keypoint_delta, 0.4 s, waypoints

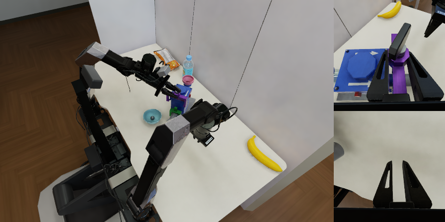R 131 726 444, -2 97 24, 68 19 -70, 18. L 42 623 614, 85 34 -39, -42 0 -91, 28. Camera 831, 0 77 64, 100 0 0

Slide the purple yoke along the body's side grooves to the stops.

R500500500497499503503501497 L503504508512500526488500475
